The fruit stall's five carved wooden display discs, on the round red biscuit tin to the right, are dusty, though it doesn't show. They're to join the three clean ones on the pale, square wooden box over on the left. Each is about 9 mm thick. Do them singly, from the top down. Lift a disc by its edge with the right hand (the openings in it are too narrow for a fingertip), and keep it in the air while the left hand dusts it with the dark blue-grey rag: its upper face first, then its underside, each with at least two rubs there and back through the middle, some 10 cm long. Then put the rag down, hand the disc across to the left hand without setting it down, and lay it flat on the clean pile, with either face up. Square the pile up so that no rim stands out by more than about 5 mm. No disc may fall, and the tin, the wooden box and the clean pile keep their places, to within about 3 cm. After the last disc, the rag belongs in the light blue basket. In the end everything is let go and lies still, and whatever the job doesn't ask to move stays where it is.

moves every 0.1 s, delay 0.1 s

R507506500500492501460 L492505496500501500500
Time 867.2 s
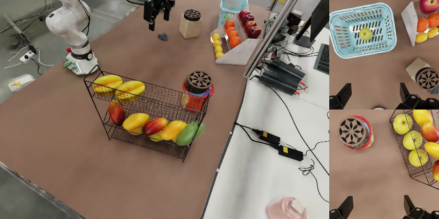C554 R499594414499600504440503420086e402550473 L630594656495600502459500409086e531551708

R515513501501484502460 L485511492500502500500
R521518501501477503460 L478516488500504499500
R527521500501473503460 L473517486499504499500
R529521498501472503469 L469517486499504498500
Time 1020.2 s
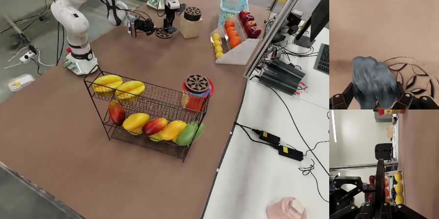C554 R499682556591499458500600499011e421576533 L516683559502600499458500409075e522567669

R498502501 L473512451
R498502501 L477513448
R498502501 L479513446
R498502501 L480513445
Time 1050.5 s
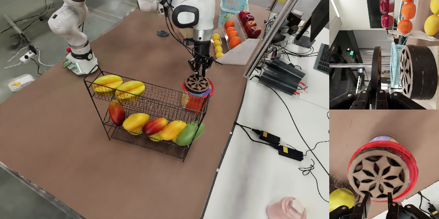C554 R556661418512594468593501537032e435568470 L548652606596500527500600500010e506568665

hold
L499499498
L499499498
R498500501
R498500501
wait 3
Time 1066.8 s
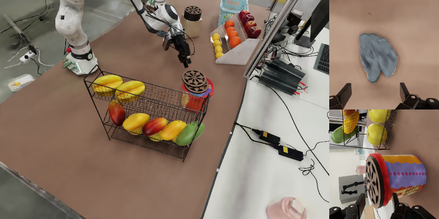C554 R543669449533541415488591540050e431564491 L499708608501600501457501410086e515555683

R498496497497499503500 L497504495
R498496498497499503500 L497504495
R498497498498499503500 L497504496
R498497499 L498503496
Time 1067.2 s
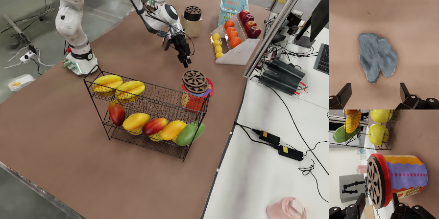C554 R543668448533540415486592538050e430564491 L498709608501600500458500409086e516556683

R498498499 L499502497
R499500500 L500500497
L500499497
hold
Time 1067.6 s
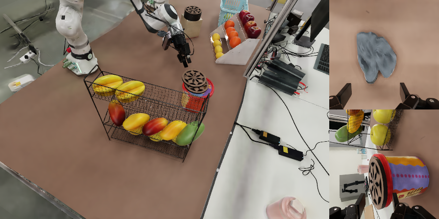C554 R543668448533540415484592537050e430563492 L498710607500600500458500409086e516556682

hold
hold
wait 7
R501505498493501497500 L501510499500492500500
R502509496486501494500 L501521497500484500500
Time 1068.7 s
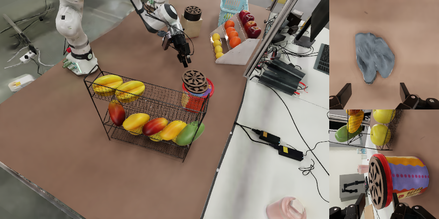C554 R542668448533539414484592536050e431564492 L498710607500600500460500409086e516557681

R504513495479500491500 L502527496500486500500
R508518495475499489500 L500529494500491501500
R511519494474498488500 L505523492499495502500
R515517493474498487500 L511516489499497502500
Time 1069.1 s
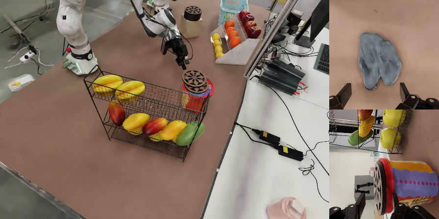C554 R540671446533518407491598516050e437570496 L500716607502600501470502405086e517559677

R520511487481498489500 L518508487
R523505481488498492500 L523503485
R523500480494497494500 L522501487
R521495482497498496500 L520501489
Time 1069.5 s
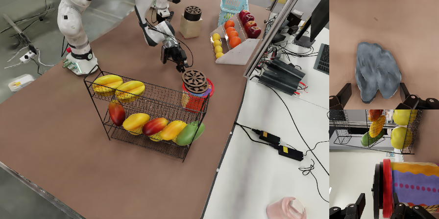C554 R542674443534502406496600501050e444578500 L504718605501600501473502404086e519562674

R516496489499498496500 L514502493
R514499494500497497500 L508502495
R512502497500497498500 L504502496
R511504497500497498500 L503501497
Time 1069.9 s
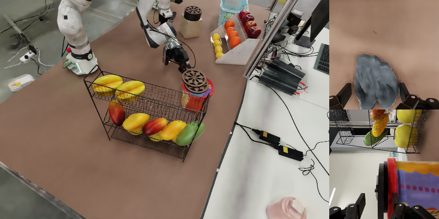C554 R544672439534500406498600499050e445579500 L508718603501600501473501404086e521562674

R511504497500497498500 L502501497
R511504497500497498500 L501501498
R511504497500497498500
R511505497500497498500 L498500499
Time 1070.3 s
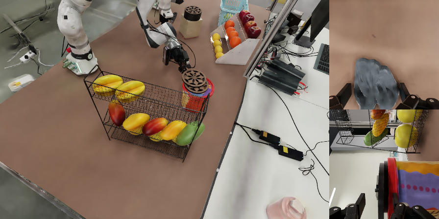C554 R544672439534499406498600499050e445580500 L509719603501600501472501404086e522562673

R509505497501498499460 L497499499499500501460
R506505498501498499460 L497499499499500501460
R504504500501499499460 L498499500500500500460
R502502501501499500463 L499500501500500500460
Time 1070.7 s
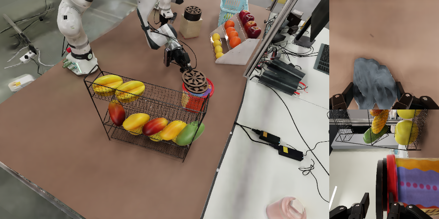C554 R546673438536499407500600499027e446581499 L509719602500600500471500404075e522563673

R500501502501500500473 L500500501500500500460
R500500502501500500482 L500500501500500500460
R498500501501500500489
R498500501500500501489
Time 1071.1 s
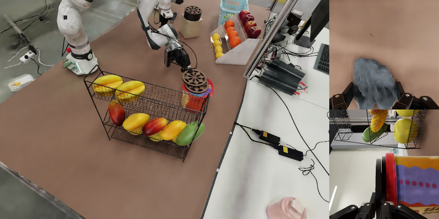C554 R547673438536499407500600499011e446581499 L509719602500600500471500404075e522563673

R498500501500500501489
R498500501
R498500501
R498500501
R498500501
R497494501 L500485501
R497489502 L500470501
R497488502 L501468502
R491484514 L504461505
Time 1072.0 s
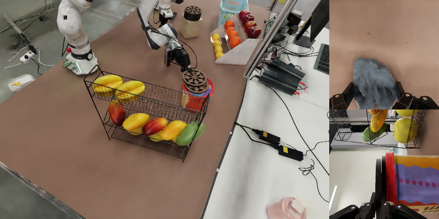C554 R547673439537499407500600500010e446580499 L507715600498600498471498404075e521561675

R486481526 L506458509502501497490
R481478534 L505458510502501497490
R476479541499500501490 L505456511502502497490
R472481543498498500490 L505455511502502497490
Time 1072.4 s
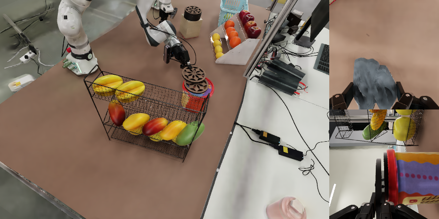C554 R546671448539501408500600502010e443577501 L507705600498600498470497405075e519556682

R471483541498497500490 L505456512502502498490
R469486540497496500490 L506456511502502498490
R469488539498495499490 L506456511503502497490
R470489537498495498490 L506458510503502497490
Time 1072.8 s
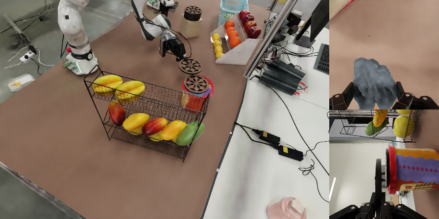C554 R540670462546502411498600501010e438574505 L508695600498600498468497405075e514552690

R470490537498494498490 L505460507502502498490
R471491538498494497490 L505463503502502498490
R472491537498494497490 L505466501502502498490
R473492538498493497490 L505469496503501499490
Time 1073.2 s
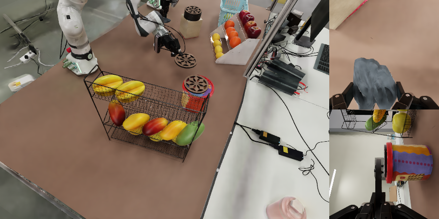C554 R534671475553503415497600501010e434571508 L509685600500600498466498406075e509550697

R474494538498493497490 L505472492
R475494536498493497490 L505474489503501500490
R476495537498493496490 L506478486
R476495537498493496490 L507480484502501500490
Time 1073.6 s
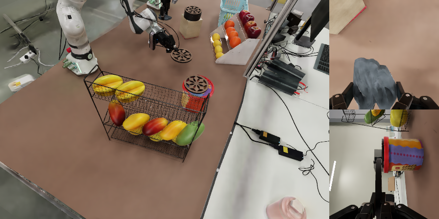C554 R528674488561503421497600501010e431570512 L510679597500600498465498407075e508549698

R477495536498493496490 L507484482
R477495537498493496490 L508488480503502500490
R478495538498493496490 L509493478503502500490
R479496536498493496490 L510495477504502500490
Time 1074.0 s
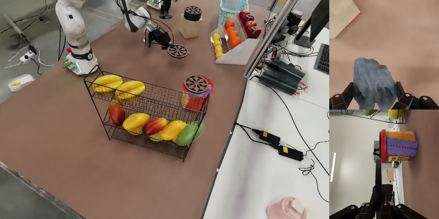C554 R523676500567503426497600501010e429570515 L511676592500600497464497407075e509549697

R479497537498493496490 L511498475504502499490
R478498537498493496490 L512499475504502499490
R479499536498493496490 L513500475503501499490
R479500537498493496490 L513500475503501499490
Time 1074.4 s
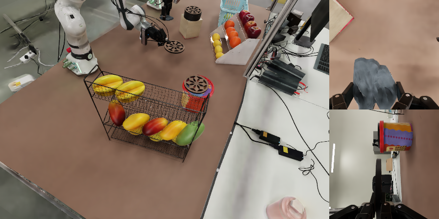C554 R517678515575503434497600501010e426570519 L513676585499600497461497408075e513552692

R480501538498493496490 L513500475503501499490
R481502537498493496490 L513500475504500499490
R481502538498493496490 L513500474504500498490
R481502538498493496490 L513500474504500498490
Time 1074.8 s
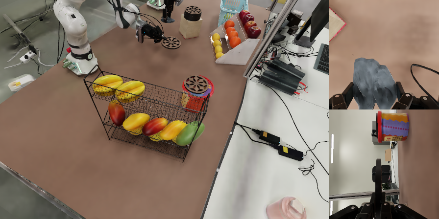C554 R511680527581504441496600501010e424571523 L515676578498600497459497409075e517554686

R482502537498493496490 L512500474503500498490
R482501539498493495490 L511500474503500498490
R483500540498493495490 L511501474503499498490
R485499538498493495490 L511500476503499498490
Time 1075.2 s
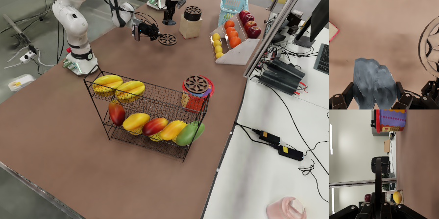C554 R505682539586504449496600501010e422572527 L518677571498600497458496409075e521558681

R491498528498496495490 L509500481504499498490
R494497524499496495490 L507499488504499497490
R496496520499497495490 L506499493503499497490
R497495519499497495490 L505498496503498497490
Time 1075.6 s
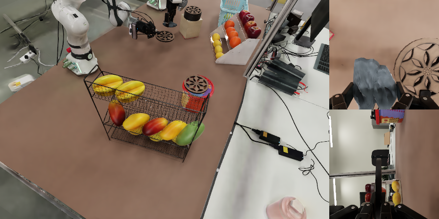C554 R501683548589504454496600500010e421573530 L518678567497600497457497410075e523560678

R497495518499498495490 L506497498503498497490
R497495516499498495490 L506496499503498497490
R498495513498498495490 L506496499503498497490
R499495511498499495490 L505497499502498497490
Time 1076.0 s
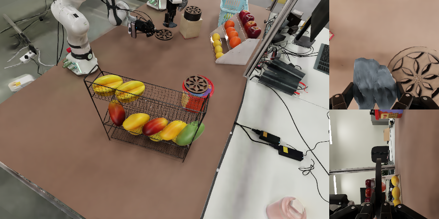C554 R499683553590504457496600501010e420574531 L519677567498600499458498409075e523560677

R499495510498499496490 L503499498
R499495511498499496490
R500494510498499496490
R501494508498499496490
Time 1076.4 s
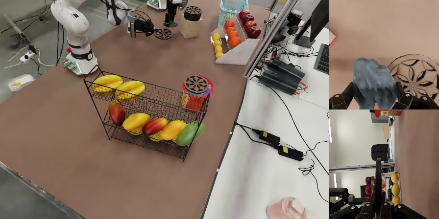C554 R498683555591504458496600501010e420574532 L520677566500600500459500409075e523561676

R502494505498500495490
R503494503498500496490
R503494502498500496490
R503494502498500496490
R503495502498501496490
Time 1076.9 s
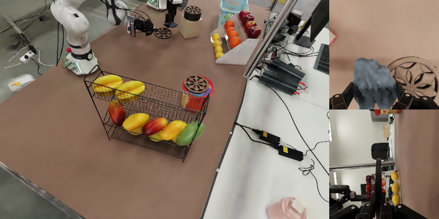C554 R498683556591503459497600501010e420574532 L520677566500600500459500409075e523561676

R502496501498501496490
R502498501498501497490
hold
hold
